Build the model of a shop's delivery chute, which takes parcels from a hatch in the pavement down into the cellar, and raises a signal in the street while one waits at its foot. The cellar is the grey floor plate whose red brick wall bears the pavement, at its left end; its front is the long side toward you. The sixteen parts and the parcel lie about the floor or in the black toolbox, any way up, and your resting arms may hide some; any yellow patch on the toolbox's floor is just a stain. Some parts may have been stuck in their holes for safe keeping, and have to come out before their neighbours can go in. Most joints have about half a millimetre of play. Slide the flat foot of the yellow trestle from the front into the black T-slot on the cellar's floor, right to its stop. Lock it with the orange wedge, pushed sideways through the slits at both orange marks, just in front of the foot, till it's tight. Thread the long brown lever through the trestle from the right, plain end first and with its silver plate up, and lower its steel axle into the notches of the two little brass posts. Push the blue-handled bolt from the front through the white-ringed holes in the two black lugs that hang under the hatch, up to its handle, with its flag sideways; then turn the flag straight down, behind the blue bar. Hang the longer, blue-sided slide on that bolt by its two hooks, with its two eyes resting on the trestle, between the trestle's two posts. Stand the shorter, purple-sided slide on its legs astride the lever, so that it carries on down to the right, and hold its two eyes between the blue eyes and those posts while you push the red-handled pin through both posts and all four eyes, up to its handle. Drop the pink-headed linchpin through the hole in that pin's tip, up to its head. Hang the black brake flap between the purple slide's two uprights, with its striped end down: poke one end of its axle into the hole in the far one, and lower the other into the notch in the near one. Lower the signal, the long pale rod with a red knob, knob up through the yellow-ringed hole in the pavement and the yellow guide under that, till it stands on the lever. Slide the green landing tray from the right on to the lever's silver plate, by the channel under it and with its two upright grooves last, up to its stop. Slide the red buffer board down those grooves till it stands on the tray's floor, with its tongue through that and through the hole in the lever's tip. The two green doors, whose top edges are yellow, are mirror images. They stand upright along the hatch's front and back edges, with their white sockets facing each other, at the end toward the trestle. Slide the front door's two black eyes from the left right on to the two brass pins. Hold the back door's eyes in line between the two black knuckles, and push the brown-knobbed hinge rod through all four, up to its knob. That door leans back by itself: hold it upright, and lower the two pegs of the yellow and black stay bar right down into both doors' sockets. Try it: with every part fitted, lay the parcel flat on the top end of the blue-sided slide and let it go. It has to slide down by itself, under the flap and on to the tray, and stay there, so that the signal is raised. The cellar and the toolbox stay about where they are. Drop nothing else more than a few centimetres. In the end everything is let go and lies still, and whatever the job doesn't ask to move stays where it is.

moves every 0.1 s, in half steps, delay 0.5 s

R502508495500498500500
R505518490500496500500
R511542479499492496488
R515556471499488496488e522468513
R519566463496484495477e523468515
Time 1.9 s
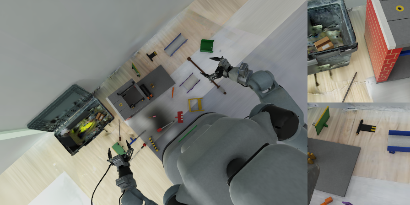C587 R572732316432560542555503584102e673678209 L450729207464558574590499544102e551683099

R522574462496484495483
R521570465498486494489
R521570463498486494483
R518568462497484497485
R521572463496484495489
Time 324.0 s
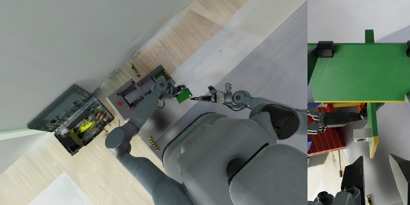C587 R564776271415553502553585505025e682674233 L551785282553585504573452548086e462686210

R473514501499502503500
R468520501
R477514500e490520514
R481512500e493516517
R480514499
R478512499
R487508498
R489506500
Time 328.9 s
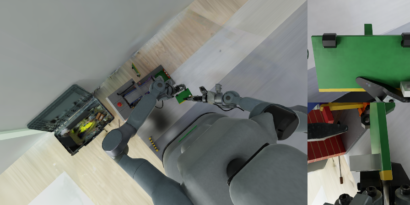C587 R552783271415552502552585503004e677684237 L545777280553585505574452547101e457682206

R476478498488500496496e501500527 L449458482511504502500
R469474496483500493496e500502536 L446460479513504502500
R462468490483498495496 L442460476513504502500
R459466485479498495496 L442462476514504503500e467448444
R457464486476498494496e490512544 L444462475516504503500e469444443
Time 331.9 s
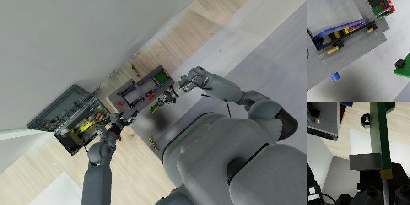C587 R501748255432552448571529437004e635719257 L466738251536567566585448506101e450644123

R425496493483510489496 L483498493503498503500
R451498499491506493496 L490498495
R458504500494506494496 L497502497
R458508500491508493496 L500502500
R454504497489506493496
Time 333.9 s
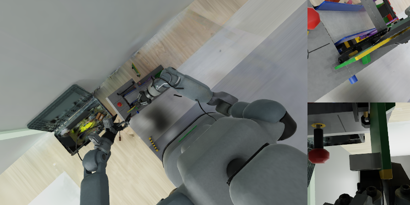C587 R469750255432551447562501421004e601726256 L459737248533563570586450505101e453642119

R499504503
R501504502
R501504502
R501504502
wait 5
R503502503499502498496
R504502505
R509502507
R512502510
R515502512
R516502514
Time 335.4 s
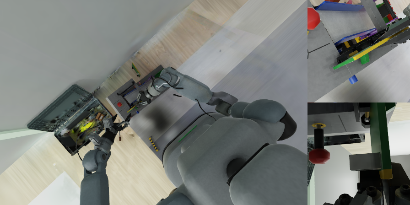C587 R469750255432551447561501421004e601726256 L459737248533563570586450505101e453642119

R516502514
R516502514
R512502510
R512504510
R513504512
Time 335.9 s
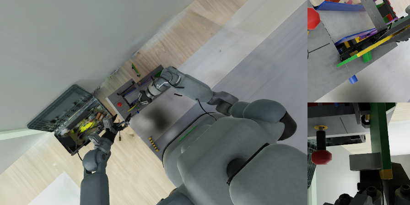C587 R470751257432550447561500421004e602726257 L459737248533563570586450505101e453642119

R512504510
R510504511
R510504511
R510504509
R507504508
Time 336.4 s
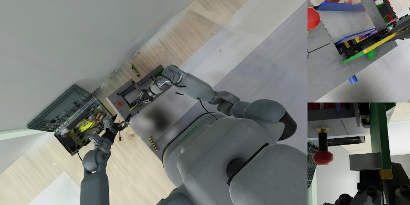C587 R472750258432550447561500421004e604726257 L459737248533563570586450505101e453642119

R506504506
R506504506
R505504507
R505504507
R505504507
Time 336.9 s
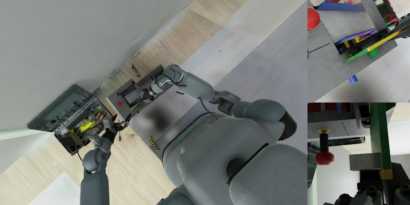C587 R473750259432550447561500421004e604725258 L459737248533563570586450505101e453642119

R505504507
R505504507
R504504505
R504504505
R504504505
R504504505
R504504505501502497522
R504504505501502497522
R503498501500500500518
R501496497500500500506
R501496497
R501496497
R501496496
R501496496
R501496496
hold
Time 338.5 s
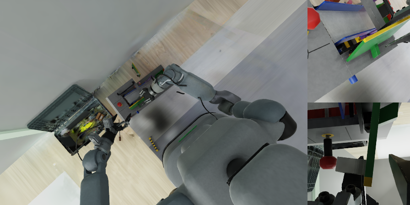C587 R474751260432552448560500420025e605725258 L459737248533563570586450505101e453642119

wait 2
R501496497
R501494497
R502492495
R504490492
R507490489
R508492487
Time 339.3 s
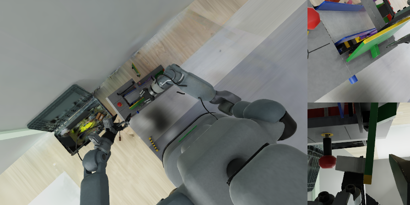C587 R474751260432552448560500420025e605725257 L459737248533563570586450505101e453642119

R507496489
R505498492
R504498494
R502498495
R501500496
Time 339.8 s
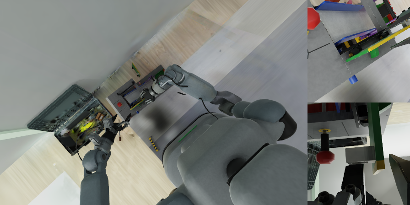C587 R475749259432552449560500420025e606725257 L459737248533563570586450505101e453642119

R501500496
R501500496
R501500496
hold
hold
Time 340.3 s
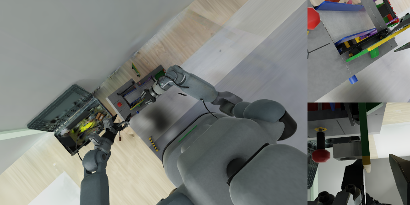C587 R476749257432552448560500420025e607725257 L459737248533563570586450505101e453642119

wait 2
R501496502
R501492504
R507480512
R511470519
R514462533504498501500
R513460542509496501500
R507466555515492501500
R504476558519490500500
R491494565526486497500
R484508563532482495500
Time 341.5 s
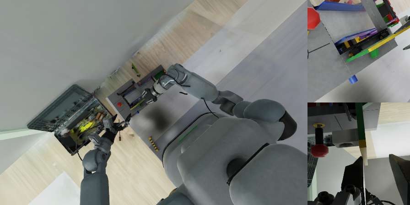C587 R478745259433553447561499421025e607725260 L459737248533563570586450505101e453642119

R479514565535480496500
R477518566535480496500
R477520566534482494500
R479518565534482494500e470456570
R479520565534480494505e472452570
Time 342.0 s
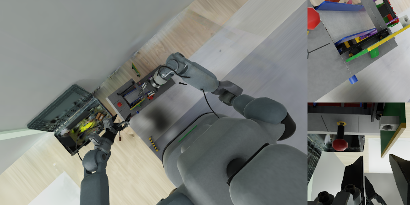C587 R479741273440563452570513430025e603720274 L459737248533563570586450505101e453642119

R478520568535480496505
R478526563533480497500
R481530564533480497500
R482538562533480497500e482458545
R481540558533480499500e484458544
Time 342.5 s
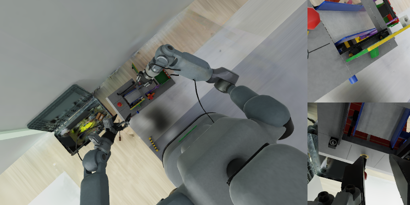C587 R474746289450579464582528450026e595712289 L459737248533563570586450505101e453642119

R488548562535478496500
R489552557533478497500
R491532535518488498500
R493532532516488498500
R485538548526482501500e489480517
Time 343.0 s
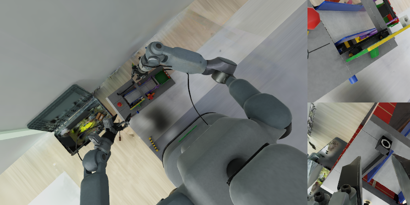C587 R469754303457588481589538476029e589704299 L459737248533563570586450505101e453642119

R493530532519488500500e493482515
R496534536520488497500
R488540549527482499500
R493532532519486500500
R493532532519488500500
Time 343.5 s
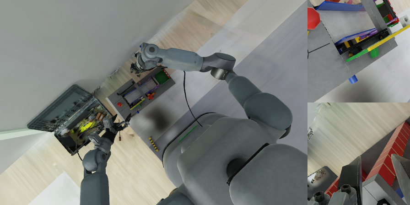C587 R466765314460591495592540500029e586699303 L459737248533563570586450505101e453642119

R487540547527482499500
R494532532518488498500
R493532534518488498500
R487538547525482499500
R494534532516488498500
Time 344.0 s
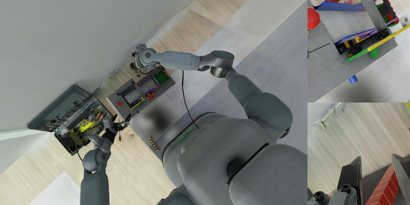C587 R464773323460591508591538518029e584697305 L459737248533563570586450505101e453642119

R498530529515490499500
R491524533519488500500
R496528529516488498500
R495518521510492498500
R497514520508494499500
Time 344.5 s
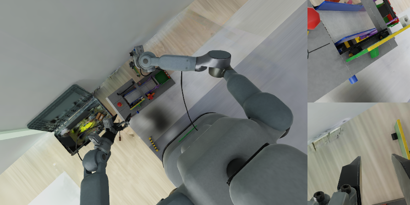C587 R463783332460590519588531536029e581696305 L459737248533563570586450505101e453642119

R493510517509494501500
R497512516508496499500
R496508512506496500500
R493506511506496500500
R496504512
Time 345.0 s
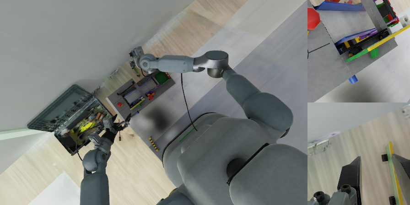C587 R461788338458587527584526548029e579695304 L459737248533563570586450505101e453642119

R495504510504498501500
R494504513504496501500
R495504510504498501500
R498500507
R497498503
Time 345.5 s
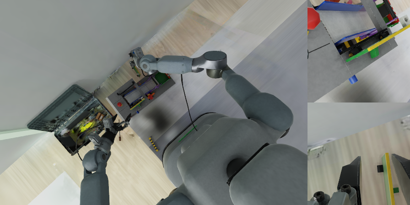C587 R460791340458585530582522552029e577695304 L459737248533563570586450505101e453642119

hold
hold
hold
hold
hold
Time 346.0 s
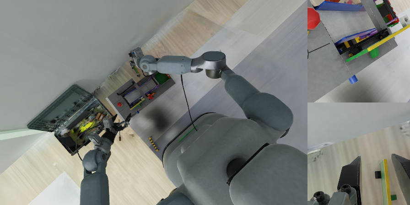C587 R460792341457585532582521554029e576695303 L459737248533563570586450505101e453642119

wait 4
R500510500
R500520500
R504544499
R505560496
R511550496
R511540500499500498496
R505536502
R508538497
R508534497
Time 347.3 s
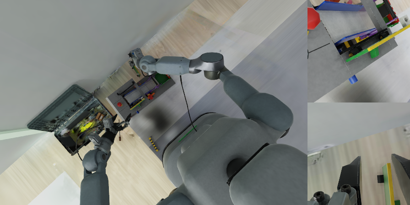C587 R458798341456584532581522554029e573696301 L459737248533563570586450505101e453642119

R508528499
R506522500
R506520498
R506518498
R505518496
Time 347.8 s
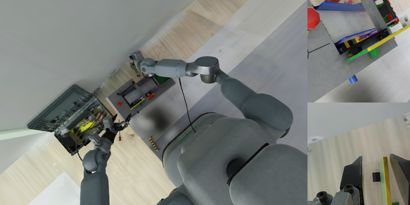C587 R459806341456584532581522554026e569698298 L459737248533563570586450505101e453642119

R506516498
R506516498
R506512498
R506508498
R503504497
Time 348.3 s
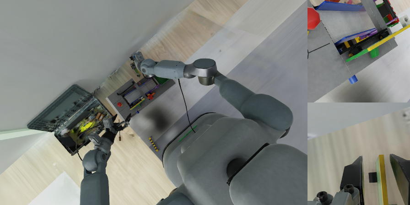C587 R459809342456584532581522554026e567699295 L459737248533563570586450505101e453642119

R503504497
R501504497
R501504497
R501502497
hold
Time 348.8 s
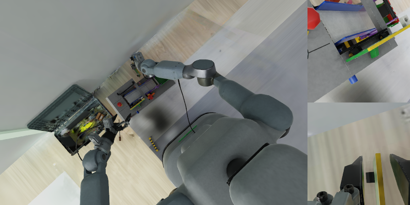C587 R460811342457584532581521554026e566699294 L459737248533563570586450505101e453642119

hold
hold
hold
R504502499
R504502501
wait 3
R500502500500500500474
R500502500500500500474
R500502500500500500483
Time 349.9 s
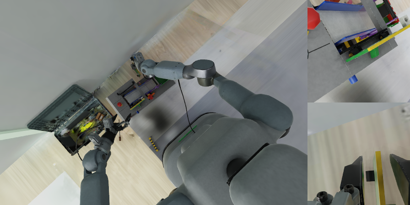C587 R460811341457584532581521554026e566699294 L459737248533563570586450505101e453642119

hold
hold
hold
hold
hold
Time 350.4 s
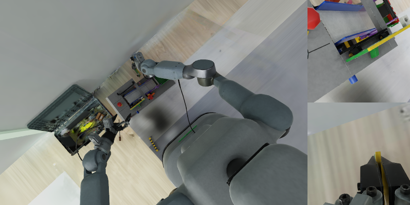C587 R460811342457584532581521554004e567699295 L459737248533563570586450505101e453642119

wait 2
R501492497 L497506492
R501484497 L493514488499500503500
R497460499 L487534471494500506490
R496440499 L483548459491502510490
R489440500 L480556450487502511480
R485452499 L480558450487500511485
R490464497 L482556449489500510490
R494476502 L482558449489502510484
R495484504 L480558450489502510486
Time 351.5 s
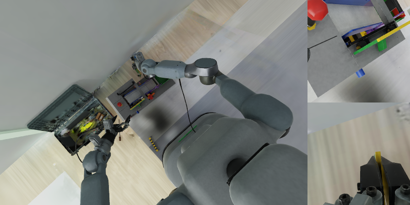C587 R462806341458585532582520554004e570699297 L457742243531567568589454505093e454642118

R494492502 L480558450489502510490
R495492504 L490538465492500507500
R498492505 L490538465492500507486
R495492504 L486546460491502510487
R495492504 L482560449487502511491
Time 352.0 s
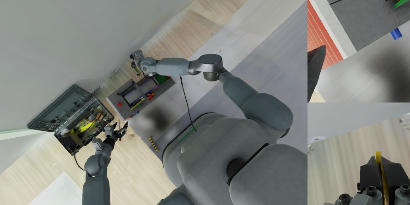C587 R460800341457585532581521554004e574697301 L452757230524577560593465508067e454642117

R495492504 L490540465492502507500
R497494503 L490538465491502505488
R497494503 L483548459491502510489
R497494503 L482558449489502510492
R497494503 L491540463491502505500
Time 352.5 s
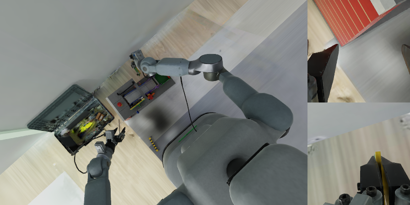C587 R460799341457585532581521554004e574697301 L448768221518582553596473509053e454643118

R497494503 L487538464492502507494e502512499
L483548459491502512494e501516502
L484558449489500510500
L490538465491502505500
L488538466492502507500
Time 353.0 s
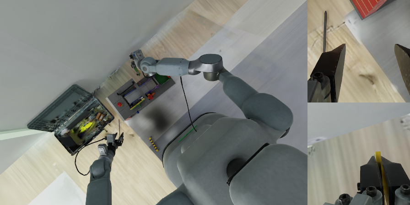C587 R460799341457584532581521554004e574697301 L445778212514587547598480509042e453645119

L484546461491502510500
L489550453490502508500
Re496492506 L490536465492502507500
Re494490506 L492528473494500506500
L494524479495500504500
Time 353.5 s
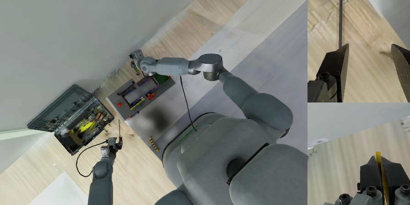C587 R460799341457584532581521554004e573697301 L440788204507591541599489508037e452647121

L496524476495502504500
L493520481495502504500
L496516484
L496512489497500503500
L496512489
